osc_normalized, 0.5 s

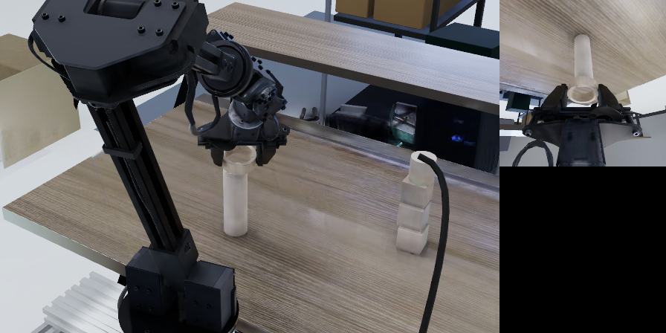R 228 92 127, 44 39 -81, -62 79 4, 40. Camera -404 -333 554, 72 47 -51, 54 -84 0

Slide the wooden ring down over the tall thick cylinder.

[0.054, 0.058, -0.075, -0.003, -0.009, 0.025, -0.08]
